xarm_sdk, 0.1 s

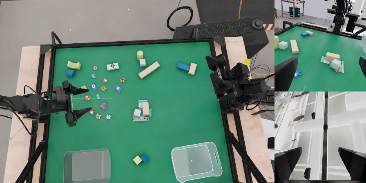R 65 -268 338, 30 71 64, -93 8 35, 80. L 15 194 174, 18 -97 -14, -97 -20 16, 80. Camera -204 -12 971, 29 0 -96, -5 -100 -1
right.set_servo_cartesian([65.2, -267.5, 338.3, 28.5, 43.2, 105.8])
right.set_gripper_position(850)
left.set_servo_cartesian([15.3, 194.3, 173.7, 131.5, -77.6, -30.3])
left.set_gripper_position(850)

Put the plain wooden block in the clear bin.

left.set_servo_cartesian([18.8, 178.9, 157.9, 173.2, -69.1, -74.1])
